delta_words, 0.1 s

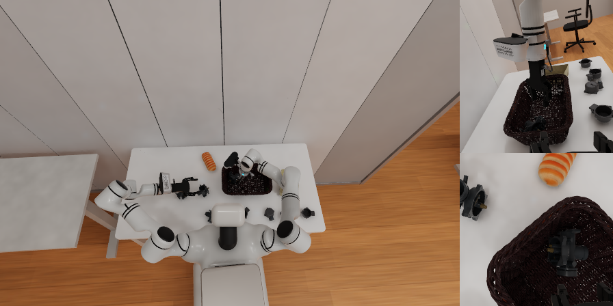R 69 1328 621, -8 98 16, 60 -8 80, 46. L -175 1209 519, 86 44 27, 15 27 -95, 62. Camera 1444, 0 86 51, 100 0 0

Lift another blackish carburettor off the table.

R left 2 up 23 near 12 ccw 1 tipleft 1 open 1 L left 3 down 3 near 4 tipnear 4 ccw 2 tipright 2 open 1
